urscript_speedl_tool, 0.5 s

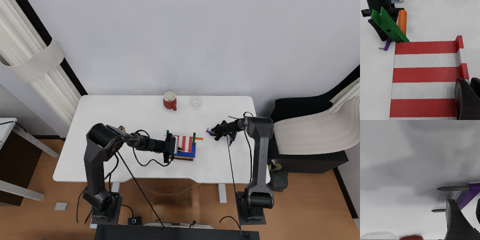R 193 1073 567, -58 79 21, -44 -8 -89, 23. L -13 934 392, 72 69 12, -10 26 -96, 5. Camera 1090, -1 85 52, 100 1 0

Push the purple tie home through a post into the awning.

speedl(in_tool([0.002, -0.003, 0.000, 0.01, 0.00, 0.00]), a=5) # right
rq_move(255) # right
speedl(in_tool([0.000, 0.000, 0.000, 0.00, 0.00, 0.00]), a=5) # left
rq_move(255) # left
